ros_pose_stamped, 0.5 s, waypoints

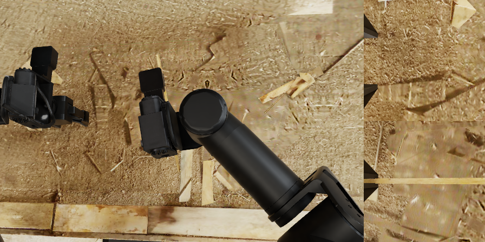R 276 -64 56, 1 0 -100, 21 -98 0, 6. L 332 191 51, 0 -1 -100, 5 -100 1, 64. Camera 137 -194 853, 23 14 -96, 3 -99 -13
right_pose: {position: {x: 0.2757, y: -0.0644, z: 0.0564}, orientation: {x: -0.994, y: -0.107, z: -0.005, w: 0.000}}
right_gripper: {position: 0.0057}
left_pose: {position: {x: 0.3317, y: 0.1910, z: 0.0508}, orientation: {x: 1.000, y: 0.027, z: -0.002, w: 0.005}}
left_gripper: {position: 0.0644}

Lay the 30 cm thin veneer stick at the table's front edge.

right_pose: {position: {x: 0.2243, y: 0.0836, z: 0.0538}, orientation: {x: -1.000, y: -0.021, z: -0.001, w: 0.003}}
right_gripper: {position: 0.0000}
left_pose: {position: {x: 0.3695, y: 0.3199, z: 0.0378}, orientation: {x: 0.999, y: 0.048, z: 0.000, w: 0.006}}
left_gripper: {position: 0.0799}
